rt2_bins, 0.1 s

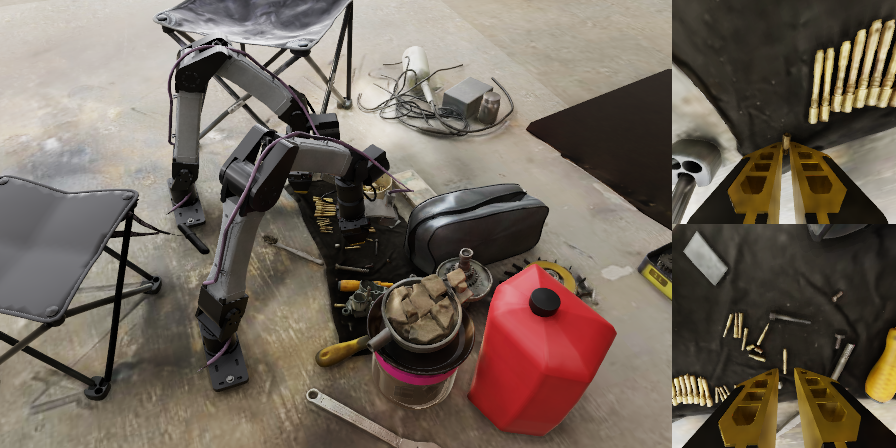R 353 -68 42, 12 1 -99, -20 -98 -4, 16. L 299 169 12, 2 -4 -100, -44 -90 3, 7. Camera 2 -897 967, 24 67 -70, 94 -34 0

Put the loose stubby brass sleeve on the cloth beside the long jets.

0 128 128 128 128 128 128 213 128 128 128 128 128 128 251
